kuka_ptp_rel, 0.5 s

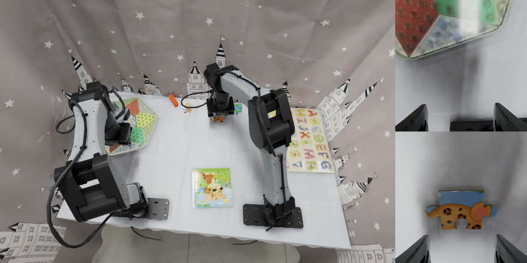R joints 27 127 101 -64 0 18, 378 -37 38, 1 -1 -100, 16 -99 1, 54. L joints 21 76 61 -76 0 21, 189 306 131, -2 0 -100, 0 -100 0, 55. Camera -120 20 827, 47 3 -88, 6 -100 0

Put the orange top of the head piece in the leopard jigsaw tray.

R: PTP_REL {A1 0.04, A2 0.38, A3 -1.24, A4 1.43, A5 0.00, A6 0.04}
R: GRIP(55.4)
L: GRIP(54.5)
